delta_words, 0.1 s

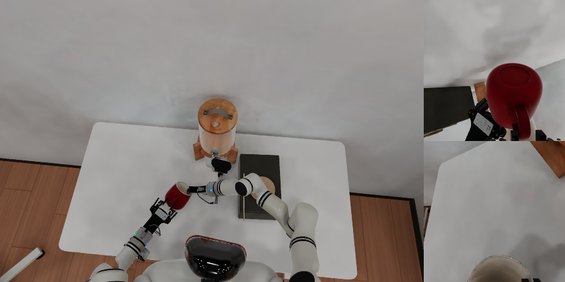R -89 1278 398, -64 75 16, 77 64 8, 8. L -165 1212 329, 53 22 82, -78 -25 57, 27. Camera 1361, 0 90 44, 100 0 0

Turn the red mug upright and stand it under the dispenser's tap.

R left 4 up 3 tipleft 1 close 8 L right 1 down 3 near 2 tipnear 1 open 1
